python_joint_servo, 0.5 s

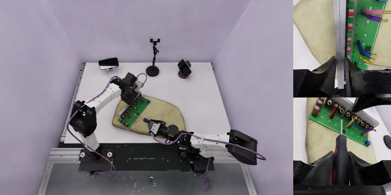R joints 68 62 13 35 11 -27, 166 -24 119, 54 80 -24, 78 -39 48, 27. L joints -32 102 82 -53 2 3, 308 111 113, 25 -18 -95, -58 -82 0, 16. Camera -157 3 970, 51 0 -86, 0 -100 0
right.servo_j([1.188, 1.090, 0.225, 0.614, 0.200, -0.468])
right.gripper.move(0.027)
left.servo_j([-0.556, 1.776, 1.437, -0.926, 0.032, 0.061])
left.gripper.move(0.016)

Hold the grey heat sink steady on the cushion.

right.servo_j([1.190, 1.172, 0.277, 0.704, 0.191, -0.376])
right.gripper.move(0.000)
left.servo_j([-0.563, 1.817, 1.409, -0.974, 0.045, 0.042])
left.gripper.move(0.000)
